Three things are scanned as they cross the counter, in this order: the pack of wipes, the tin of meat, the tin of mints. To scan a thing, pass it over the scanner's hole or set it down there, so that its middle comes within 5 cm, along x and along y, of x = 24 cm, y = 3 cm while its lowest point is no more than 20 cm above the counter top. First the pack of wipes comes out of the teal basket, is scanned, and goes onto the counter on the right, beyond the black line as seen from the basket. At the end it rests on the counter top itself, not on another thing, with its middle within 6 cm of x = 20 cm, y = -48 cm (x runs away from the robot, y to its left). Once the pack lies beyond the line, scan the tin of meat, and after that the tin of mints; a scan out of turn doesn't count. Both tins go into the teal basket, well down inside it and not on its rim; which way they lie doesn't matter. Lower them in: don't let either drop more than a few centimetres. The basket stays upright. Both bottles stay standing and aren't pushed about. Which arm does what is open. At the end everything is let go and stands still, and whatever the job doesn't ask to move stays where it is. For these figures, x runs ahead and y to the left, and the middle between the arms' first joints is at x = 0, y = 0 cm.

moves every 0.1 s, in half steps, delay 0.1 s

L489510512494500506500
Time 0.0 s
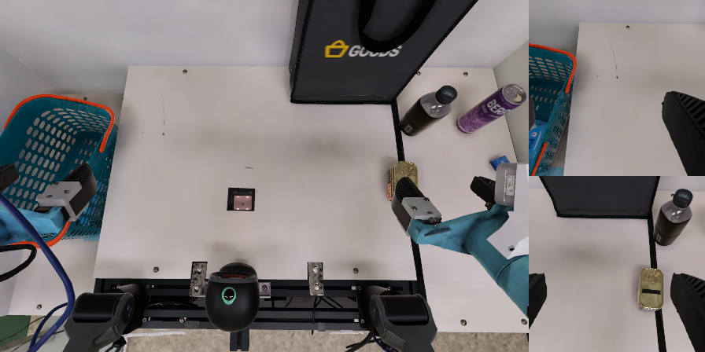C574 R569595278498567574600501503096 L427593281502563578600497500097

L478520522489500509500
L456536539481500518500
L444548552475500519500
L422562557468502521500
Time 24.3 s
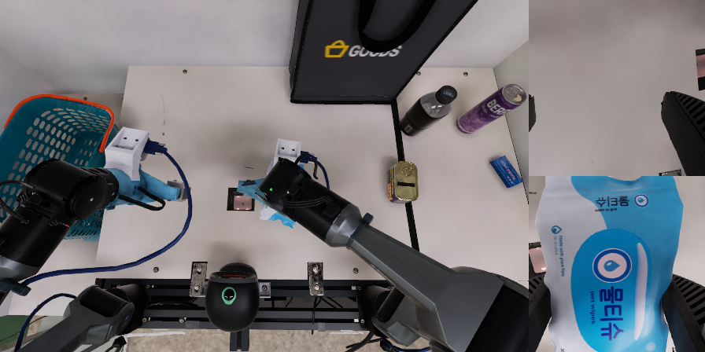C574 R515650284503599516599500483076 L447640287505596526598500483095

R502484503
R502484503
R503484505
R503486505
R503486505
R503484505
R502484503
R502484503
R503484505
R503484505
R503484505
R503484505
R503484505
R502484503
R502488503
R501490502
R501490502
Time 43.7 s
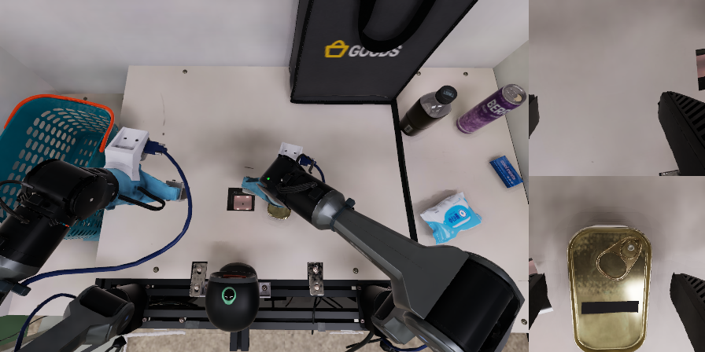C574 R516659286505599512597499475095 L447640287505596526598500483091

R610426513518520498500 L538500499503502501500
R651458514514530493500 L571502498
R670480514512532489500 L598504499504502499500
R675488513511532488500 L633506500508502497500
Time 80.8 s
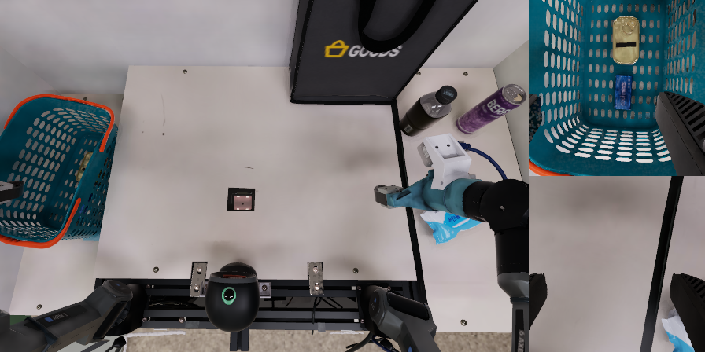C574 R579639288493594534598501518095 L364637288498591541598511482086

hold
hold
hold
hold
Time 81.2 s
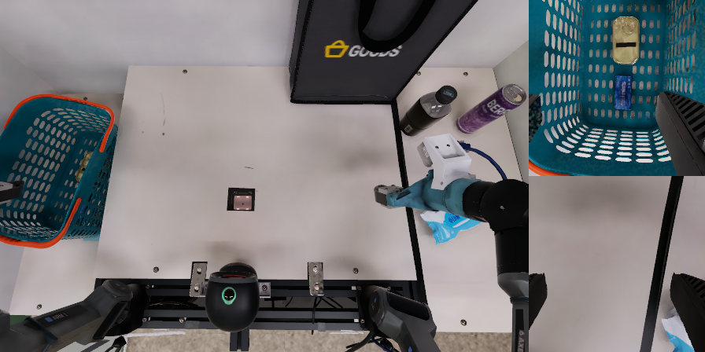C574 R579639288493594534598501518095 L364637288498591541598511482086

hold
hold
hold
hold
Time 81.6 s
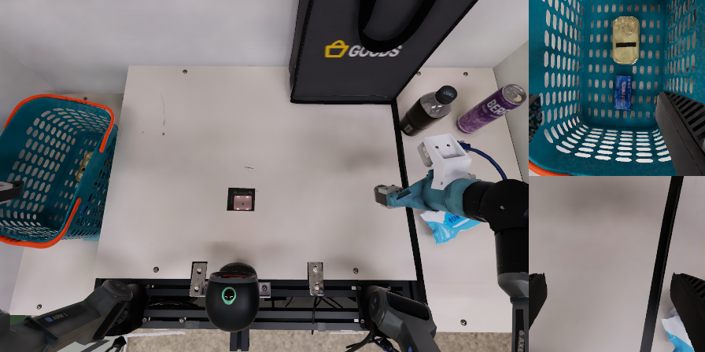C574 R579639288493594534598501518095 L364637288498591541598511482086

done
